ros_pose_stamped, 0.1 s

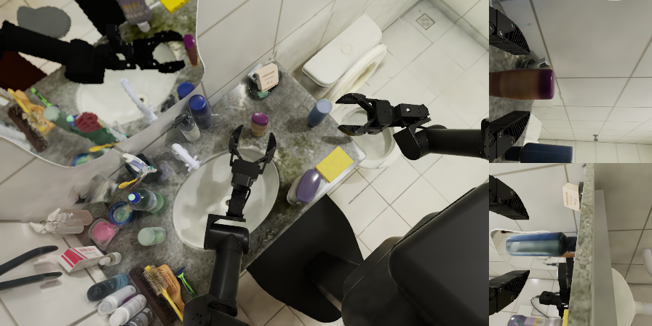R 304 -294 91, 64 76 12, -77 64 1, 77. L 431 -68 87, 56 -83 1, -83 -56 0, 84. Camera 252 142 912, 15 -14 -98, -65 -76 0
right_pose: {position: {x: 0.3037, y: -0.2937, z: 0.0910}, orientation: {x: -0.278, y: 0.601, z: 0.320, w: 0.678}}
right_gripper: {position: 0.0769}
left_pose: {position: {x: 0.4312, y: -0.0675, z: 0.0866}, orientation: {x: 0.623, y: -0.331, z: 0.627, w: 0.332}}
left_gripper: {position: 0.0841}

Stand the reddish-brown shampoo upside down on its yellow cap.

right_pose: {position: {x: 0.3037, y: -0.2937, z: 0.0910}, orientation: {x: -0.278, y: 0.601, z: 0.320, w: 0.677}}
right_gripper: {position: 0.0773}
left_pose: {position: {x: 0.4148, y: -0.0479, z: 0.0928}, orientation: {x: 0.623, y: -0.330, z: 0.625, w: 0.334}}
left_gripper: {position: 0.0839}
